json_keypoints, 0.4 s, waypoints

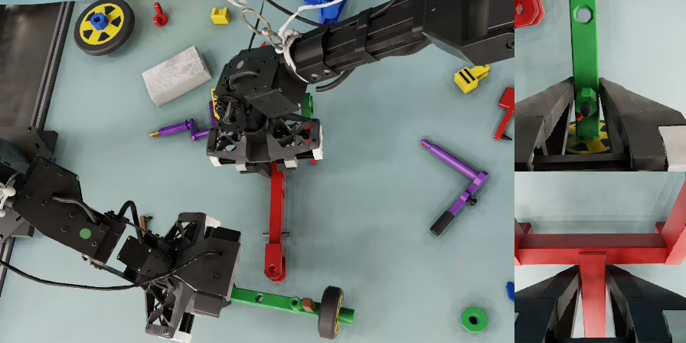R 18 -18 28, -10 0 -100, 6 -100 -1, 15. L -163 37 53, -8 -31 -95, -99 11 5, 15. Camera -244 -205 707, 34 29 -89, 10 -96 -27
{"right": {"points": [29.1, -18.0, 147.6, 16.6, -0.5, 28.3, 18.7, -35.3, 28.0]}, "left": {"points": [-152.7, 74.0, 166.5, -180.4, 39.1, 53.7, -145.3, 35.3, 51.8]}}

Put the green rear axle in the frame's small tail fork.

{"right": {"points": [29.3, -16.5, 149.4, 17.2, -6.7, 30.0, 18.5, -26.7, 29.9]}, "left": {"points": [-149.9, 65.5, 159.4, -170.5, 27.0, 47.2, -150.6, 25.0, 46.0]}}
